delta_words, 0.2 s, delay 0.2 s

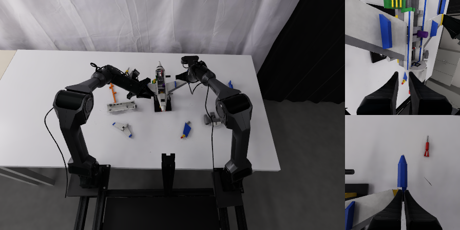R 110 795 670, -4 86 50, 100 0 9, 3. L -91 782 556, 74 68 2, 67 -74 6, 16. Camera 918, 2 87 49, 100 -2 0

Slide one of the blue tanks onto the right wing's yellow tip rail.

R left 3 up 7 tipaway 1 tipleft 1 close 3 L right 0 close 1
